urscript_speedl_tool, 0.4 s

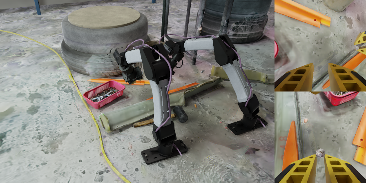R 125 686 1141, -64 72 -28, -37 3 93, 12. L 0 666 1088, 32 77 56, 90 -43 6, 24. Camera 788, 0 56 83, 100 0 0

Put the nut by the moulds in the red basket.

speedl(in_tool([0.000, 0.000, 0.000, 0.00, 0.00, 0.00]), a=5) # right
rq_move(232) # right
speedl(in_tool([-0.041, 0.138, 0.066, -0.27, 0.22, -0.67]), a=5) # left
rq_move(190) # left
